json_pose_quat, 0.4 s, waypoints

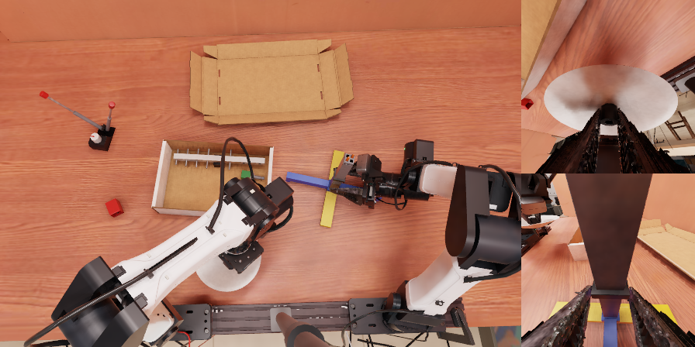R 296 -148 67, 23 93 -28, 97 -24 -1, 45. L 128 104 115, -18 23 -96, -74 -67 -2, 21. Camera 38 30 885, 33 0 -95, -3 -100 -1
{"right": {"position": [0.296, -0.148, 0.067], "rotation": [0.374, -0.632, -0.489, -0.470], "gripper": 0.045}, "left": {"position": [0.128, 0.104, 0.115], "rotation": [0.070, -0.904, 0.402, 0.132], "gripper": 0.021}}

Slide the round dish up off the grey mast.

{"right": {"rotation": [0.374, -0.633, -0.488, -0.471], "gripper": 0.035}, "left": {"position": [0.126, 0.104, 0.087], "rotation": [0.070, -0.904, 0.402, 0.130], "gripper": 0.000}}
